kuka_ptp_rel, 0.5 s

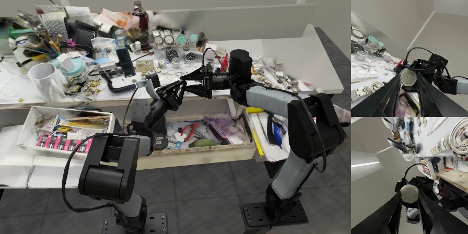R joints 16 96 64 25 -69 103, 359 36 281, 8 100 -4, -34 -1 -94, 34. L joints -14 82 29 71 31 -47, 355 52 280, 67 -70 26, -68 -43 59, 36. Camera -221 122 812, 63 -6 -77, -9 -100 0

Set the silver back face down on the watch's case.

R: PTP_REL {A1 0.09, A2 0.04, A3 0.04, A4 0.29, A5 -0.66, A6 0.34}
R: GRIP(31.0)
L: PTP_REL {A1 0.07, A2 -0.07, A3 0.00, A4 -0.19, A5 0.02, A6 0.03}
L: GRIP(34.2)
